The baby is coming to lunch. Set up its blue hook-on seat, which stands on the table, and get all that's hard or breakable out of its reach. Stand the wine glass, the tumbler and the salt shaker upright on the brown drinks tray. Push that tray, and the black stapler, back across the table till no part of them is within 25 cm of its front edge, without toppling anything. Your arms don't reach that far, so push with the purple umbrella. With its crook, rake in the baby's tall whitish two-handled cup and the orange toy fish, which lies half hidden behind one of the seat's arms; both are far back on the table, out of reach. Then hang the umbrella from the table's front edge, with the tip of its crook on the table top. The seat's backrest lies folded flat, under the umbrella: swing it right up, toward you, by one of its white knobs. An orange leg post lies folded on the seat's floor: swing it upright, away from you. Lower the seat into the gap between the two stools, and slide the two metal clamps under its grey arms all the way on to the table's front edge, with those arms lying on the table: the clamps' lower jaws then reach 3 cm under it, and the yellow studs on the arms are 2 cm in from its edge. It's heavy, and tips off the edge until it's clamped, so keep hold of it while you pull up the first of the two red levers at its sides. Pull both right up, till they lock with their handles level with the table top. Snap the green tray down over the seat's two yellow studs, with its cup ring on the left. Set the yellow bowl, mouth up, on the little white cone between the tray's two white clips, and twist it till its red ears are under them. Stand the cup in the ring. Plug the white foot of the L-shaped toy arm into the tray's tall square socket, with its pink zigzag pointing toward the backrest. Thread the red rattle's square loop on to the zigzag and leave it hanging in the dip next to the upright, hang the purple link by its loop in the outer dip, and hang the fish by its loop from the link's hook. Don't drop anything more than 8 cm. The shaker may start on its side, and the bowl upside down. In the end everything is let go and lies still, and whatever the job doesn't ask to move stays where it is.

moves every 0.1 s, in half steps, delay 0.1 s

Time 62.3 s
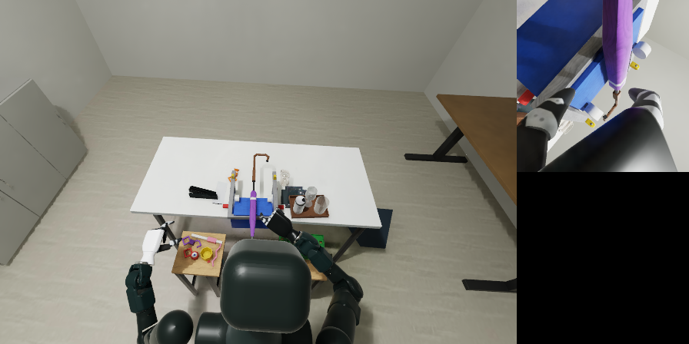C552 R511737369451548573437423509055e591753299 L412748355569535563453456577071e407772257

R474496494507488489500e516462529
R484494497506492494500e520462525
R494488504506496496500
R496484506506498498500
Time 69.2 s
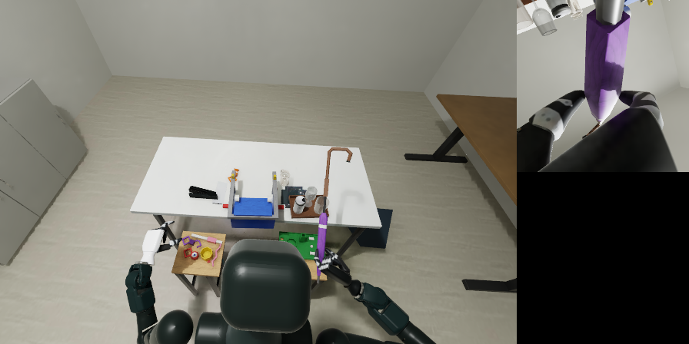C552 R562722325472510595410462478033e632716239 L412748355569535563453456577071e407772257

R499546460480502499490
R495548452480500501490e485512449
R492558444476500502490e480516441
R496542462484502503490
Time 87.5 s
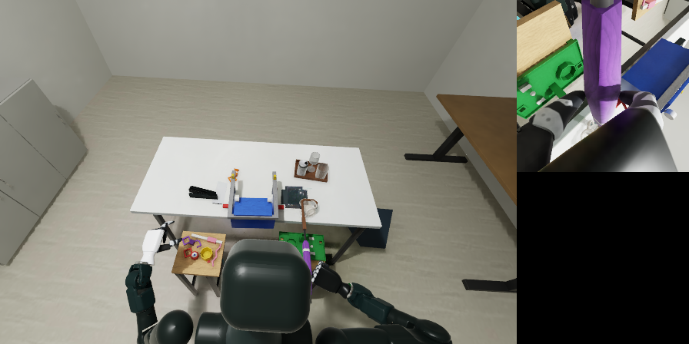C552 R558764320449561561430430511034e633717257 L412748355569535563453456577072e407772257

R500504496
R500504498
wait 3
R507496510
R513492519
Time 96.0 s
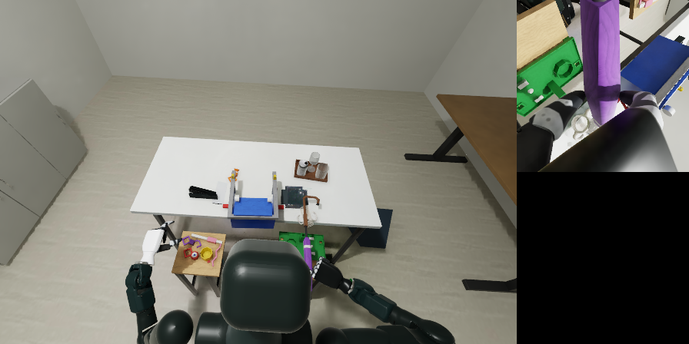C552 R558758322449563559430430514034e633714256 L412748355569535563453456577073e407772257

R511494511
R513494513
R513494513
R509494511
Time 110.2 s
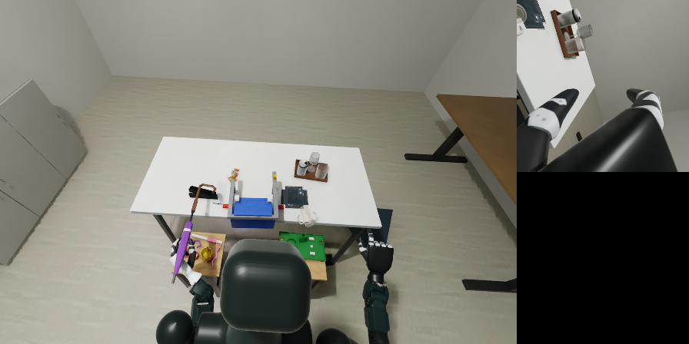C552 R609721343494515599527405516050e607758238 L427735340510449586401485502029e449778241

L467540490489494493490
L465542492489492493490
L469536492489492493490
L478526493492496495490
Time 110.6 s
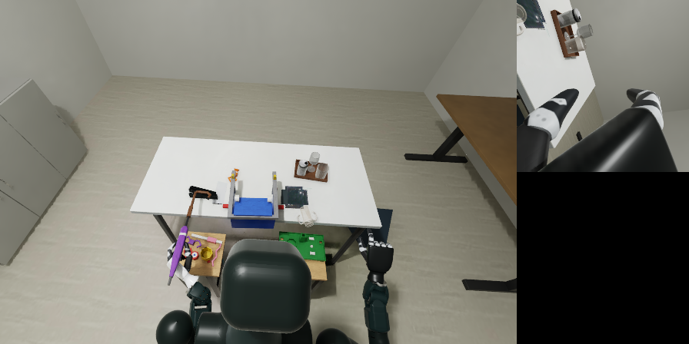C552 R609721343494515599527405516050e607758238 L421742339504454589401490499029e449777238

L484520493496496496490
L486520495496498496490
L490518497496498496490
L492514497e510498495
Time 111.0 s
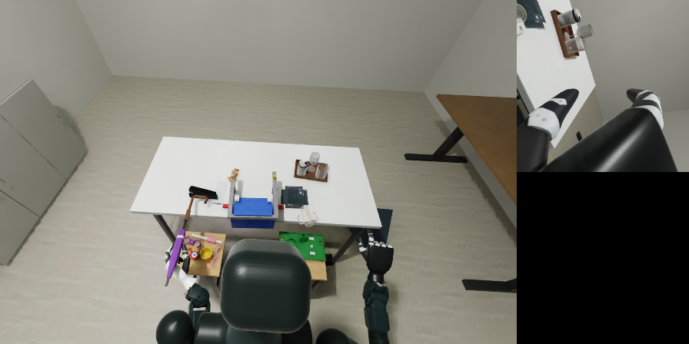C552 R609721343494515599527405516050e607758238 L418747338501458591400493497029e450777236

L492514497496498498490
L490514497
L492514497496498496490
L494510498
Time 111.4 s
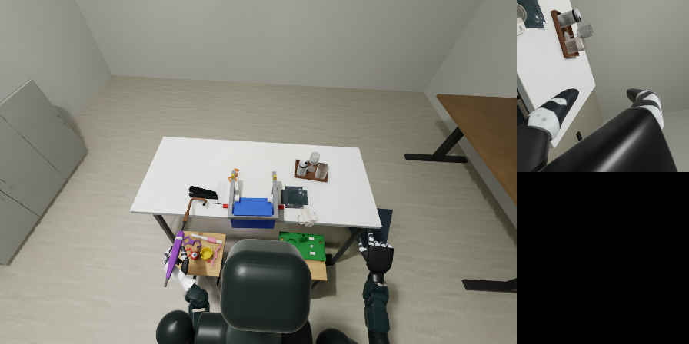C552 R609721343494515599527405516050e607758238 L416749338499460592400494496029e450777236

L498504498
hold
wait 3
L498512498502498494490
L498526498503496488490
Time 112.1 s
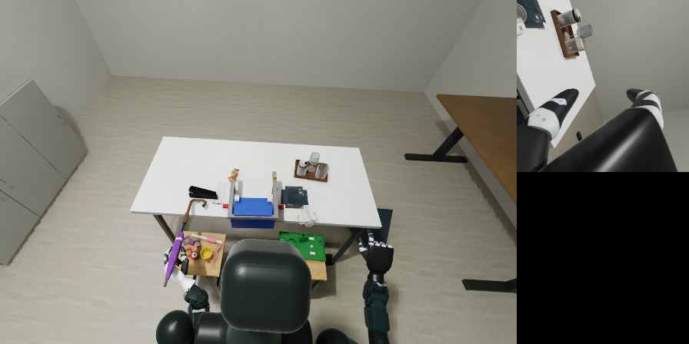C552 R609721343494515599527405516050e607758238 L416750338498461592400495496029e451777235

L498532498503496488490
L500534500503496488490
L500520500502496494490
L500508500
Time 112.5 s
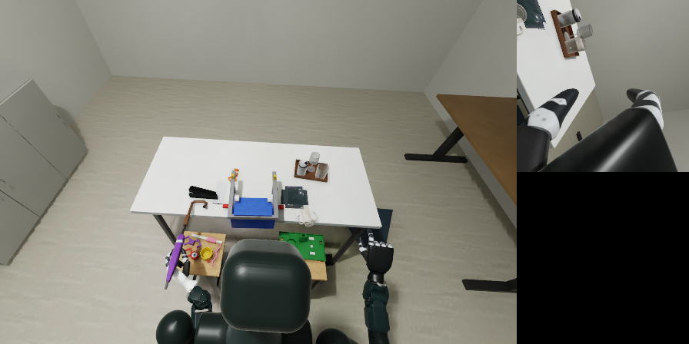C552 R609721343494515599527405516050e607758238 L416756337493460591400503494029e453777236

L497500522
L495500544
L498496558
L498494560
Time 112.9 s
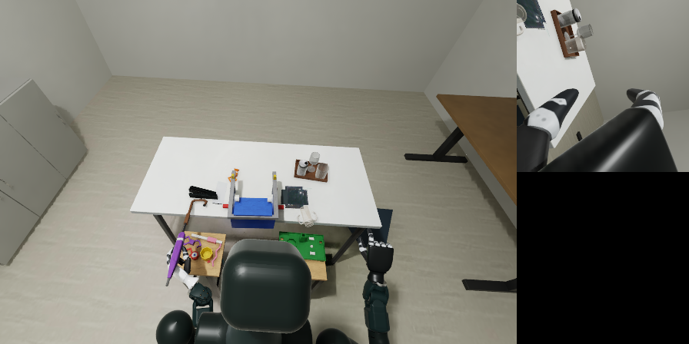C552 R609721343494515599527405516050e607758238 L415757342492460591400504493029e454778240

L496494562
L496494566
L496492566
L498492566
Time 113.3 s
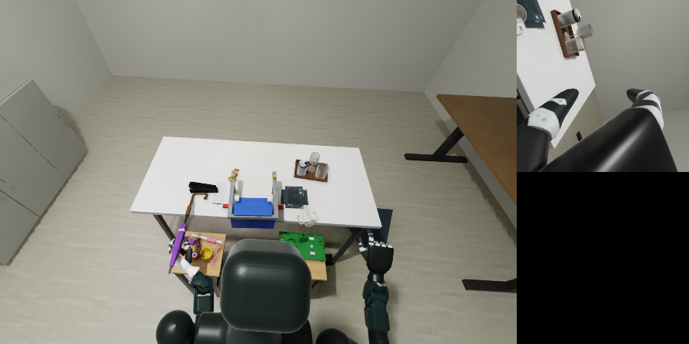C552 R609721343494515599527405516050e607758238 L415757353492460591400504493029e452780251

L498492566
L496492568
L496490568e505498570
L496490566e507494570
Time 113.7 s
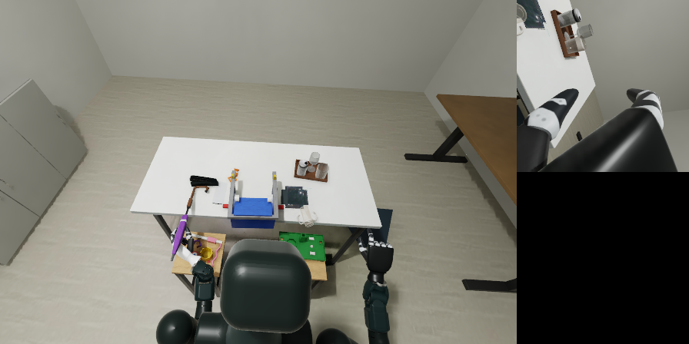C552 R609721343494515599527405516050e607758238 L414757365492460591400504493029e451780263

L498492566
L500492568
L502492568
L498492568
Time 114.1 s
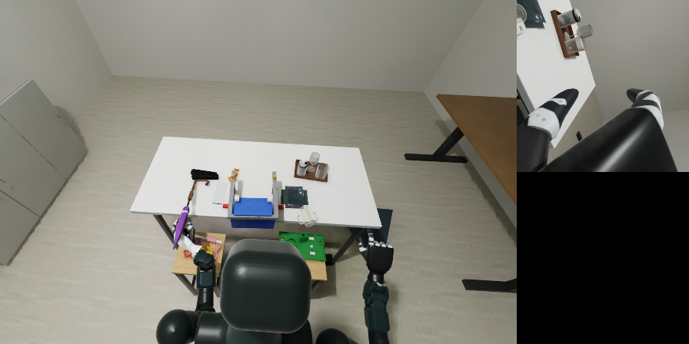C552 R609721343494515599527405516050e607758238 L413757376491460591400504492029e451779275

L498490558
L497490550e505486550
L501474508e517496511
L504458472
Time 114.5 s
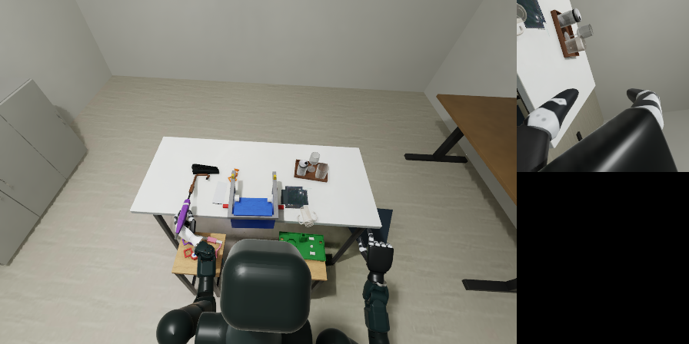C552 R609721343494515599527405516050e607758238 L413756386492461592400504493029e450777283

L507444457
L503446460500500500490
L502466476
L503482490
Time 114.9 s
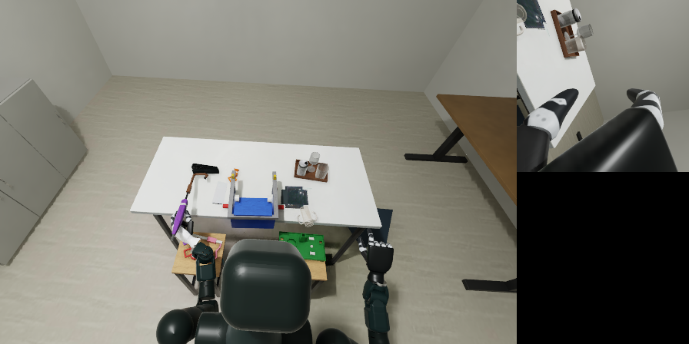C552 R609721343494515599527405516050e607758238 L412747379491460591400504492029e453778280

L504496500
L504496502
L504496502
L504496502
L504498500
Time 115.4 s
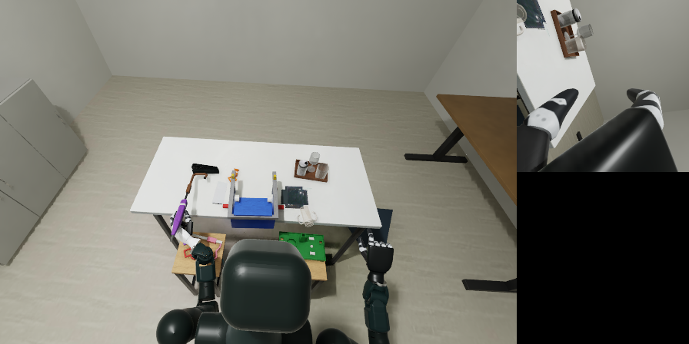C552 R609721343494515599527405516050e607758238 L412747379491460591400504492029e453778280

hold
hold
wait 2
L511468511510508503490
L523436521520514505490
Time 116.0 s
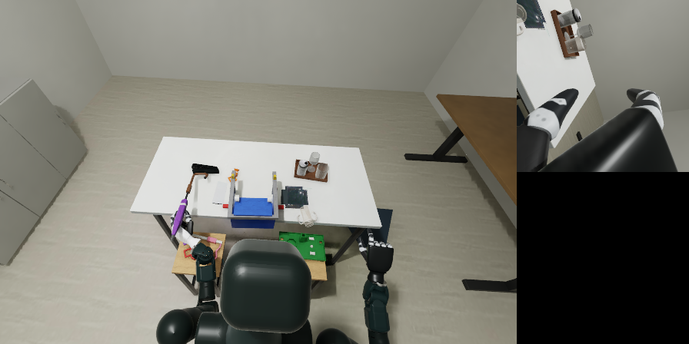C552 R609721343494515599527405516050e607758238 L413746379492460591400504493029e453778280

L527440544518518505490
L524456565512522503490
L521472573508522503490
L521486571504520504490
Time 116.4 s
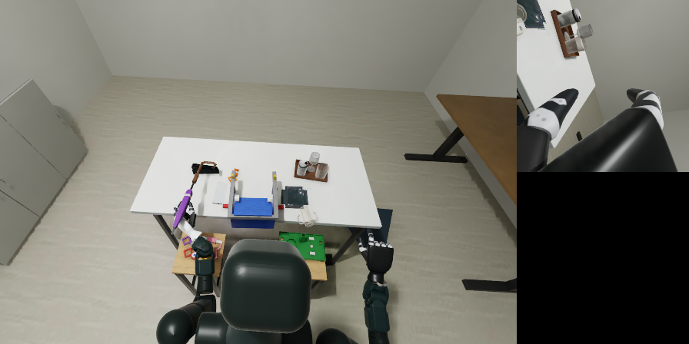C552 R609721343494515599527405516050e607758238 L418737387504451587400502506029e449776286

L523498573500518504490
L523506577498518502490
L513502551498512502490
L517504549496510500490
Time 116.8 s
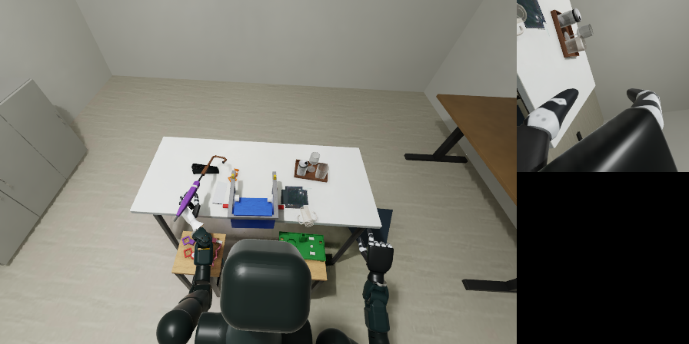C552 R609721343494515599527405516050e607758238 L423738400516452586402500518029e445773296

L526506556496512498490
L535510570496516498490
L523504549498512500490
L521504543496508498490
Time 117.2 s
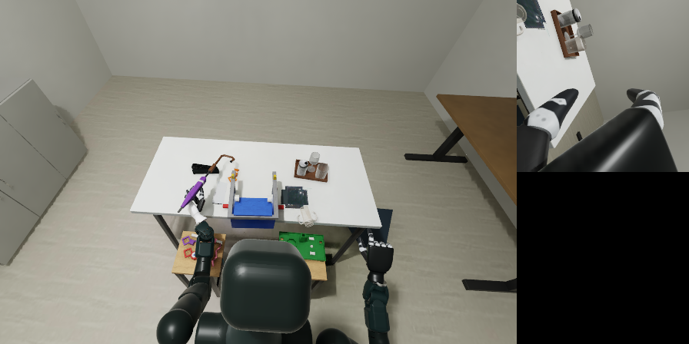C552 R609721343494515599527405516050e607758238 L428741410523455586403501526029e444769302

L521512545494508498490
L525514546494510498490
L521510539496508498490
L514502529498506498490
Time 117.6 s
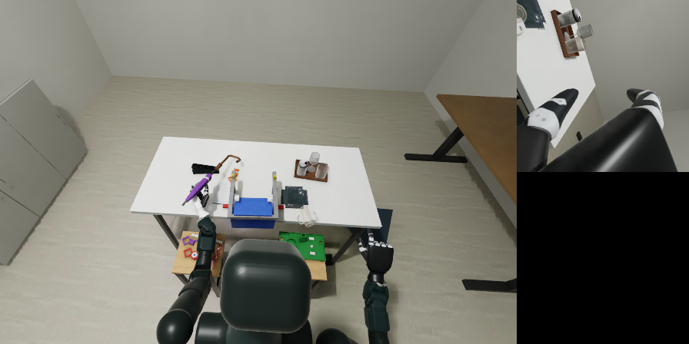C552 R609721343494515599527405516050e607758238 L432744418528458587405502531029e444766308

L512504525498504498490
L507504520498504498490
L505506518
L503504514498502498490
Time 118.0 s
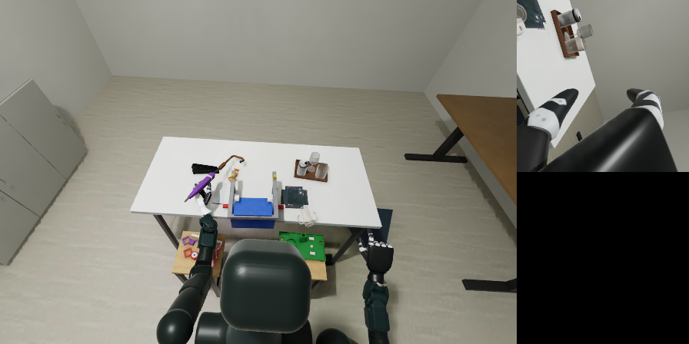C552 R609721343494515599527405516050e607758238 L435746422530460587406504534029e444763311

L505504514
L505504514498502498490
L505504514
L501500510
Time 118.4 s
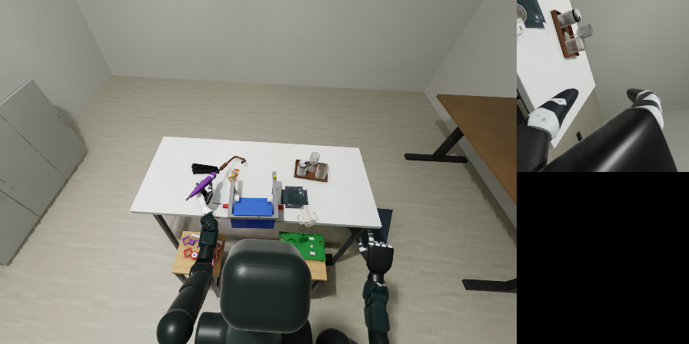C552 R609721343494515599527405516050e607758238 L436748424531462587407505536029e445762313

L498496506
L498494502
L496494502
L496496502
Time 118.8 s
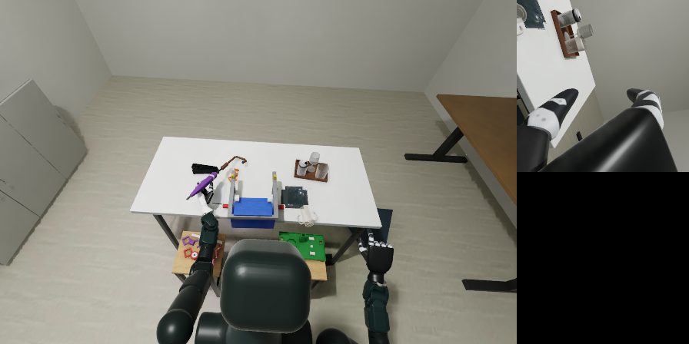C552 R609721343494515599527405516051e607758238 L437748425532462587407505536029e445761314

L496496502
L498496500
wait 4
L496518500
L494536500
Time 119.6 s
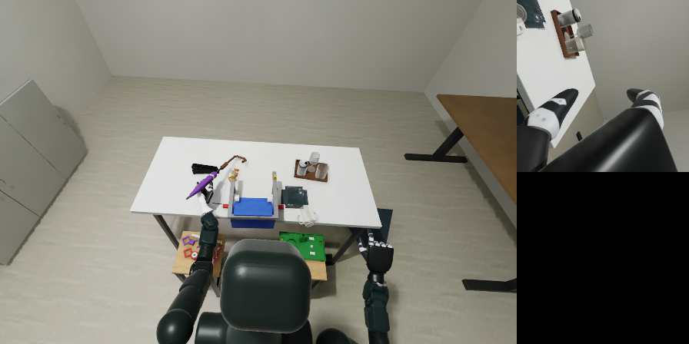C552 R609721343494515599527405516051e607758238 L436748425531460586407505536029e445761315

L494550502
L496552502
L498532502
L500510504
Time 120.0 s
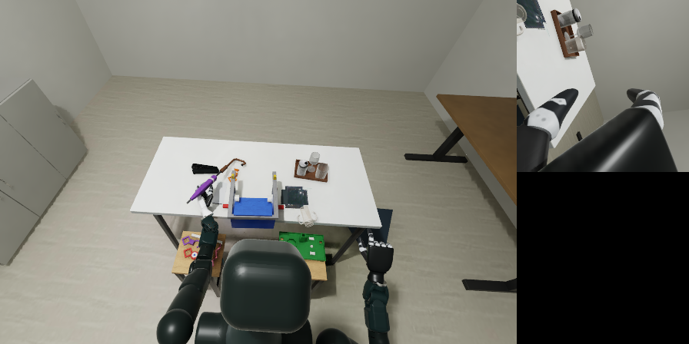C552 R609721343494515599527405516051e607758238 L435756425531461587407505536029e444760315

L501504482498502502490
L501506458
L494508442
L486522437
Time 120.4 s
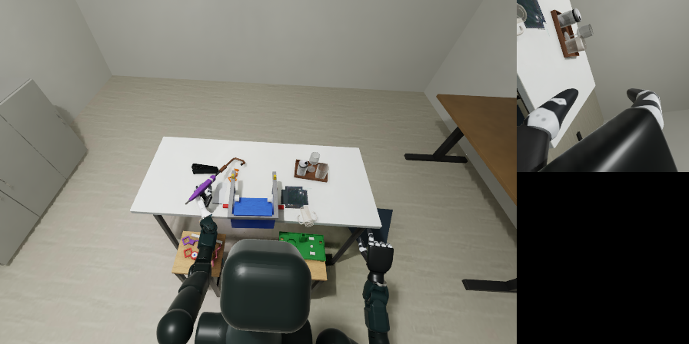C552 R609721343494515599527405516051e607758238 L434753421532459586407504536029e443763311

L474518440
L466512442
L455512451
L445508457498502500490
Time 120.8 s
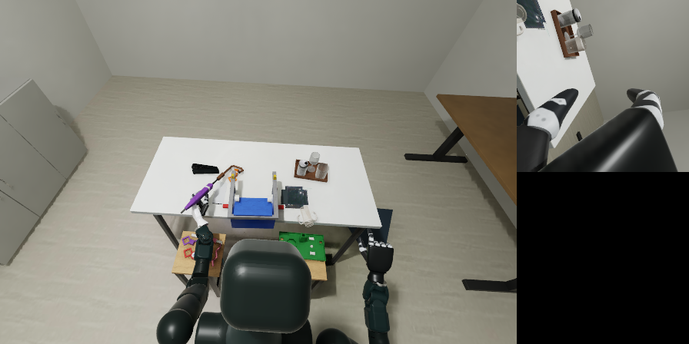C552 R609721343494515599527405516051e607758238 L431756411533461586407505537029e441771300

L443508462e451514459
L439508460498502502490
L445508459
L451508461498504502490
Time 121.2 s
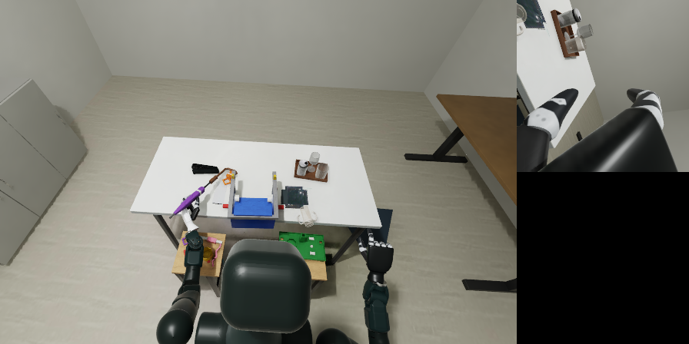C552 R609721343494515599527405516051e607758238 L421755404534460585408505539029e433773293

L449508459
L447506459498502502490
L445506457498502502490
L447506455498504502490
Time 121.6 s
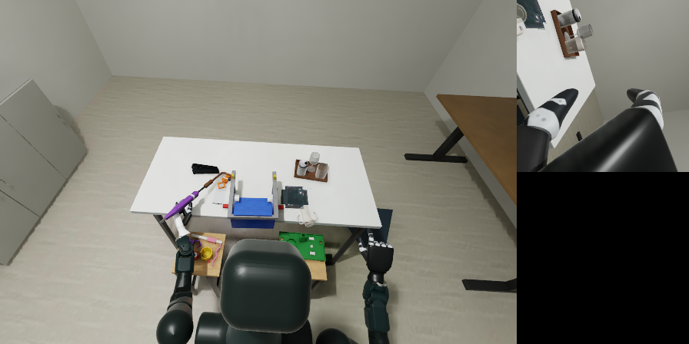C552 R609721343494515599527405516051e607758238 L413755397537461584410505542029e426774286

L449506453
L449504453500502502490
L453504453500504502490
L451504453
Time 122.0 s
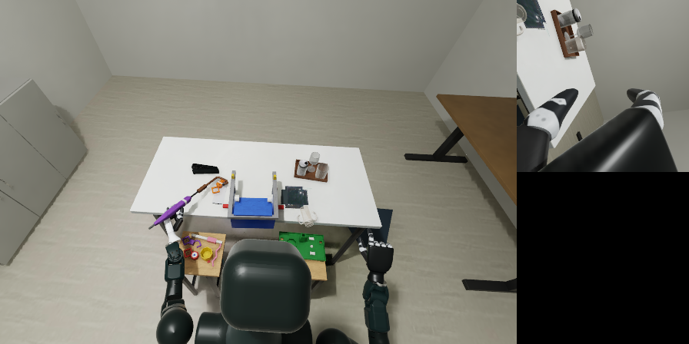C552 R609721343494515599527405516051e607758238 L404755389540460583411505545029e419774279

L451506451498502502490
L455506451498504502490
L457504449
L457504449498502502490
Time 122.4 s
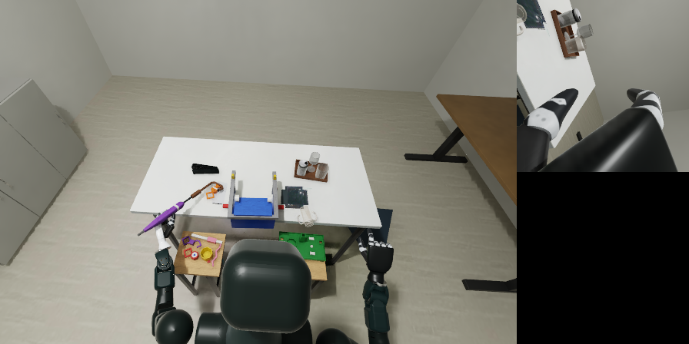C552 R609721343494515599527405516051e607758238 L396755381542461581412505548029e413774272

L470504466
L474506470
L478504469498502500490e496500476
L476502468
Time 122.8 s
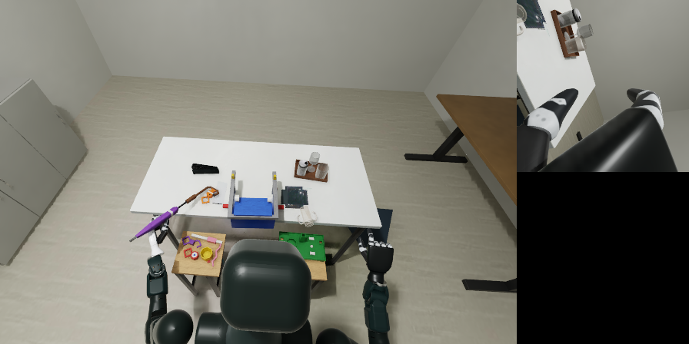C552 R609721343494515599527405516051e607758238 L391756375544461581413505549029e410773266

L478502475500500500490
L485504479
L487504481
L485504481500502500490
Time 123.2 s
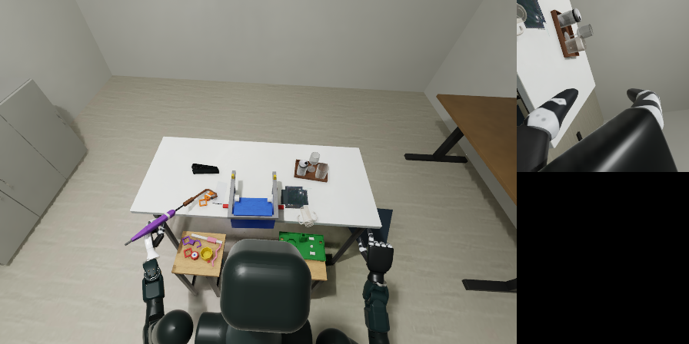C552 R609721343494515599527405516051e607758238 L389756371545461581414505550029e409772263

L487500483
L483504483
L485506483e505502490
L487506485e510504493
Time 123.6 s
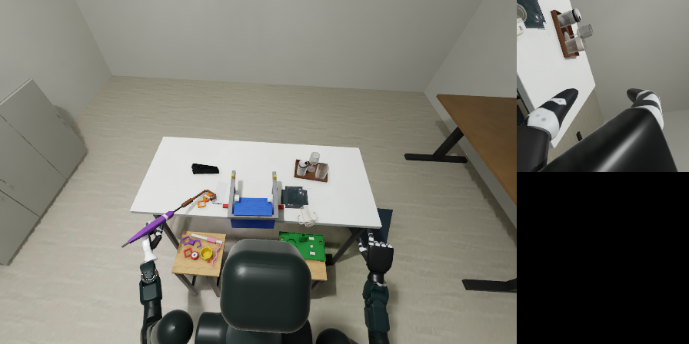C552 R609721343494515599527405516051e607758238 L387755368546460579414504552029e408772261

L489504491
L496506494
L498506496
L498506496
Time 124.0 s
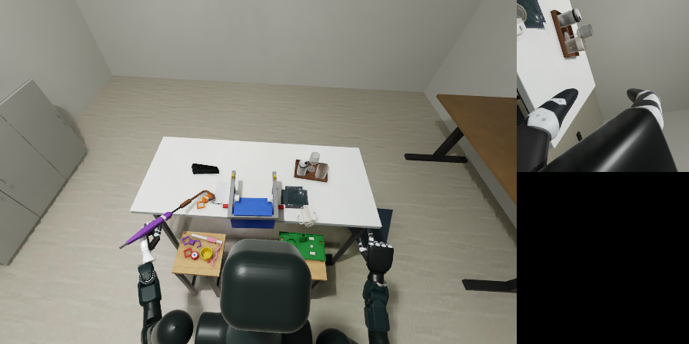C552 R609721343494515599527405516051e607758238 L386755367546460580414504551029e409772261

L498506496
L498506496
L498506498
hold
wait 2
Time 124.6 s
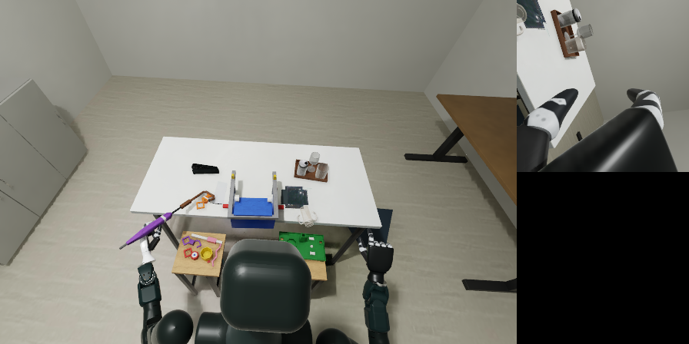C552 R609721343494515599527405516051e607758238 L386755367546461580414504551029e409772261

L507506520
L516508537498500498490
L523502547
L525494548
L525494548
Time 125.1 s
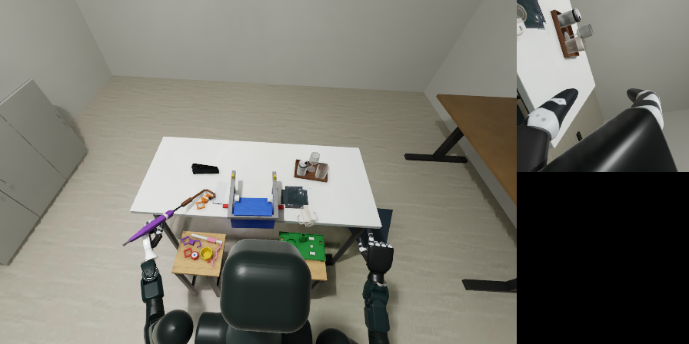C552 R609721343494515599527405516051e607758238 L387756372545462581414505550029e410773265

L523494547
L516468537
L512440529502500502490
L509426517
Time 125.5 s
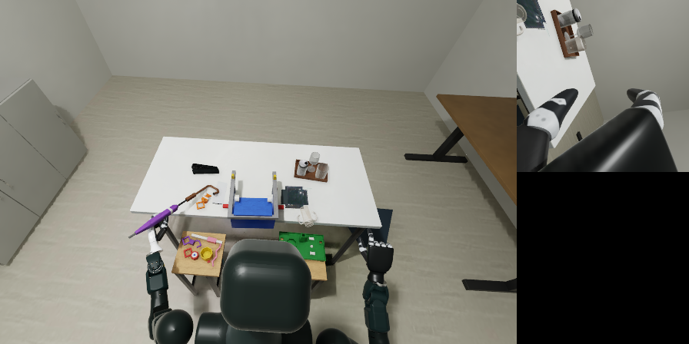C552 R609721343494515599527405516051e607758238 L390755379544463582414507550029e411773271

L507424514506502502490
L505452508
L502474504
L500490500
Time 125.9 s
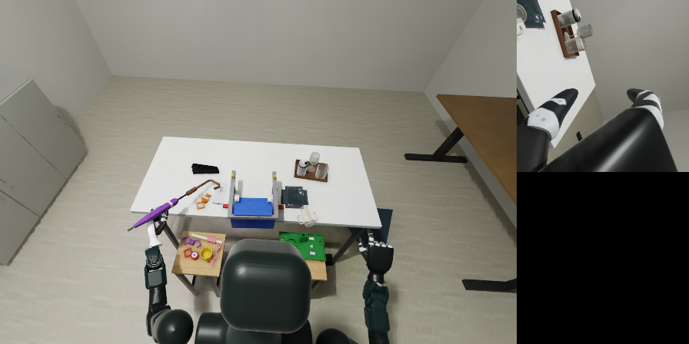C552 R609721343494515599527405516051e607758238 L392746381546462580414505551029e410772273

L500492500
L500492500
L500492500
L500492500
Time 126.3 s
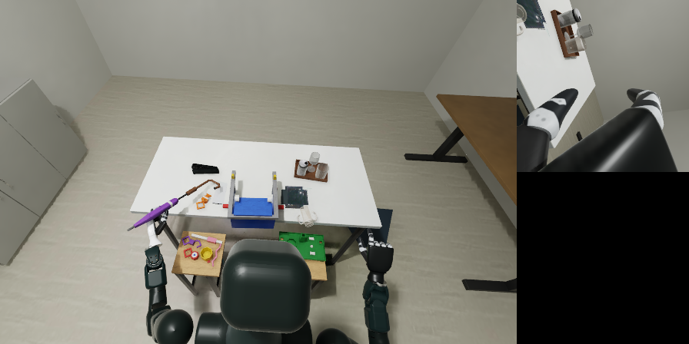C552 R609721343494515599527405516051e607758238 L392746381546462581414506551029e410772273

L500494502
hold
hold
hold
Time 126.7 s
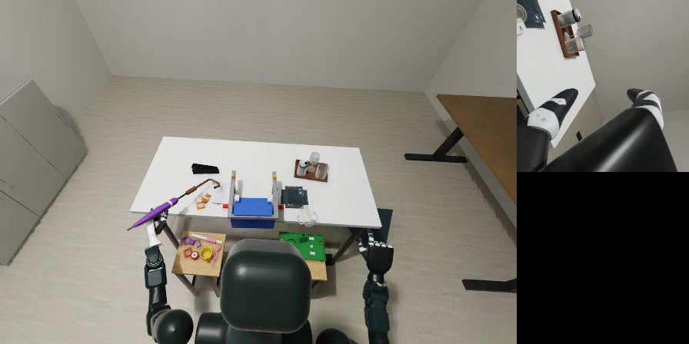C552 R609721343494515599527405516051e606759238 L392745382546462580414505551029e410772273

hold
R490508503503496512500
R480514505505492522500
R470522506506488532500
R464526506506486538500
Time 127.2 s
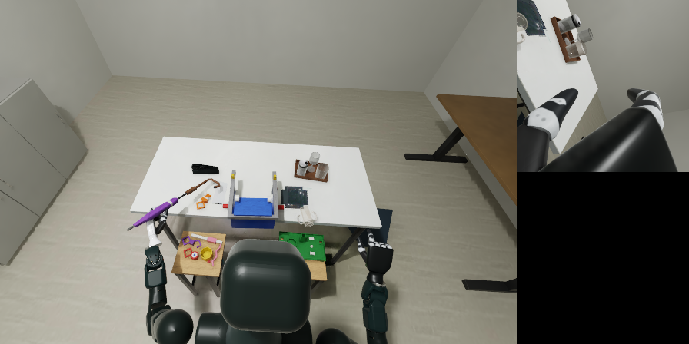C552 R608723343490513599535408516051e604760238 L392745382546462580414505551029e410772273

R466528508506486538500
R468528508507488540500
R468526508507490540500
R466526508507490540500
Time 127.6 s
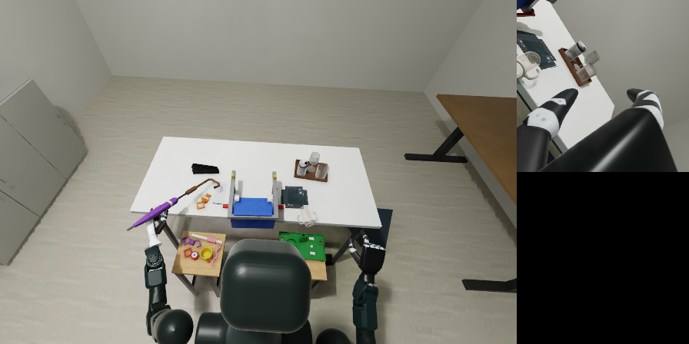C552 R602728344478506597556419517051e596766240 L392745382546461580414505551029e409772273

R466526508507490542500
R466526508507490542500
R467526510507492542500
R469528510505494542500
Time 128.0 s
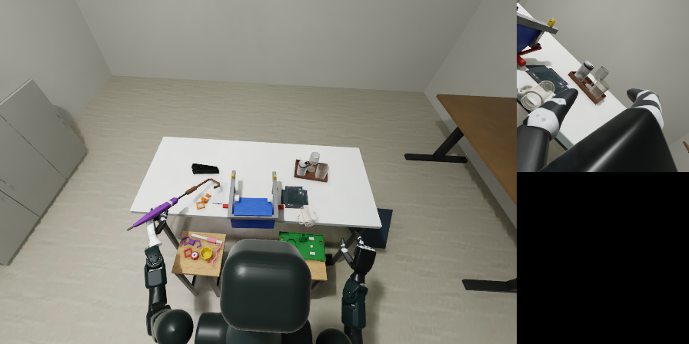C552 R597733345472496596574436519051e587772242 L392745382546461580414505551029e409772273

R469528512505494544500
R469528512505494544500
R469528514503496542500
R469528514503496542500
